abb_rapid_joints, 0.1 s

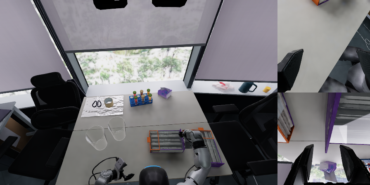R joints -84 -65 57 39 -87 -68 9, 379 -277 101, 46 -2 -89, 4 100 0, 41. L joints 18 57 28 -46 -60 59 -40, 164 126 89, 31 -74 -60, -73 -59 34, 80. Camera -48 46 1020, 69 -1 -72, -4 -100 -3
T_ROB_R: MoveAbsJ [-83.9,-65.3,57.1,38.9,-87.1,-68.3,9.0], vmax, fine, tool0;
T_ROB_R: g_MoveTo 41.3;
T_ROB_L: MoveAbsJ [17.5,57.2,28.0,-46.1,-60.2,59.0,-39.6], vmax, fine, tool0;
T_ROB_L: g_MoveTo 80.2;

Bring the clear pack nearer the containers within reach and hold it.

T_ROB_R: MoveAbsJ [-80.8,-63.0,58.1,40.0,-88.6,-64.2,7.9], vmax, fine, tool0;
T_ROB_R: g_MoveTo 35.4;
T_ROB_L: MoveAbsJ [5.9,68.2,29.5,-46.2,-70.0,67.1,-37.5], vmax, fine, tool0;
